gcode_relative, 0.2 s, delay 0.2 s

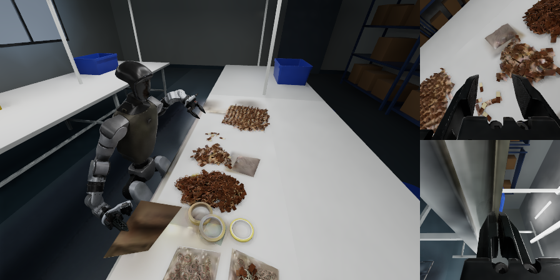R 133 -352 1, 97 -23 0, 0 0 100, 2. L 205 285 214, 83 -18 -53, -43 -81 -40, 45. Camera 560 -616 669, -26 79 -55, 95 32 0

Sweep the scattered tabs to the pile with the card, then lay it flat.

T1 G91 G1 X8.7 Y7.5 Z30.2 A0.0 B0.5 C5.6 S0.0
T2 G91 G1 X13.2 Y-11.2 Z-2.3 A3.0 B-0.6 C-3.1 S44.1
